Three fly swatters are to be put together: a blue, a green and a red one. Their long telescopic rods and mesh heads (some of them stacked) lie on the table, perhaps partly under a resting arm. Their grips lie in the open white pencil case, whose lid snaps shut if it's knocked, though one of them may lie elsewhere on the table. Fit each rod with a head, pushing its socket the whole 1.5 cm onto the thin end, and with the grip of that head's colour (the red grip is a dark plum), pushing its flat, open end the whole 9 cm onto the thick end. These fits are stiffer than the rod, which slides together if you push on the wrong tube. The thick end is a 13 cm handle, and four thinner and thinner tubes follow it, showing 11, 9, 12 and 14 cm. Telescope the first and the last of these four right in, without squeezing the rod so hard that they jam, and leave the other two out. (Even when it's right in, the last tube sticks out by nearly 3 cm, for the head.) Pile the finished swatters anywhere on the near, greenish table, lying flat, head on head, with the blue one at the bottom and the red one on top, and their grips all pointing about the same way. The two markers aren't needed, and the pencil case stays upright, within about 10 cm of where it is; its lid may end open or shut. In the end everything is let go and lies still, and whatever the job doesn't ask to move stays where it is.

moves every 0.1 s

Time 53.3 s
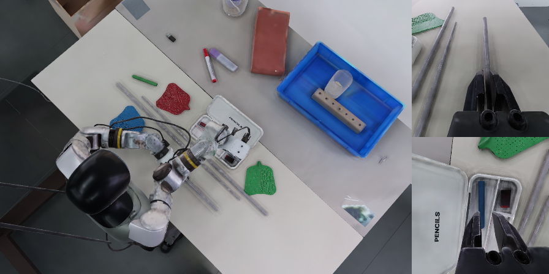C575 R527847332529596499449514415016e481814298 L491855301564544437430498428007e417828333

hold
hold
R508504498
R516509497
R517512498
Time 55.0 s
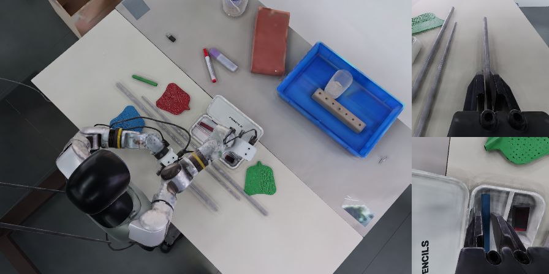C575 R533857332529596499449514415012e486813298 L491855301564544437430498428007e417828333

R498482496
R500477493500498500500
R502477493500495499500
R508482491501489497500e497499502
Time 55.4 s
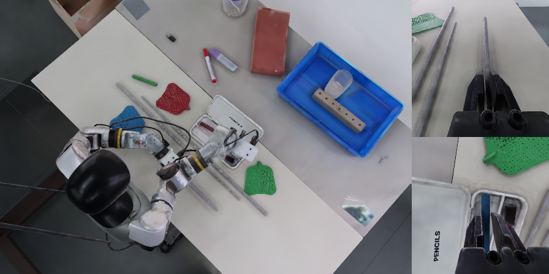C575 R534849330530595500453515413012e485813298 L491855301564544437430498428007e417828333

R511488489501485496500e501500500
R516493484500481495500
R519494484500479494500
R518496483500478494500
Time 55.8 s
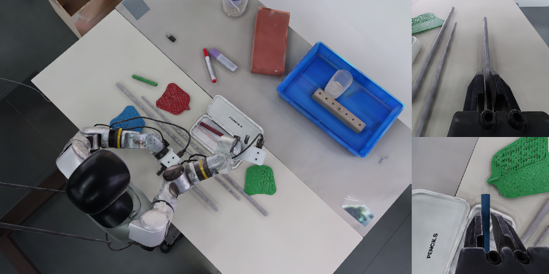C575 R539847325535594506470517406012e487814297 L491855301564544437430498428007e417828333

R514496487500476494500
R509496487500476494500
R505497487500476494500
R501497487499476495500
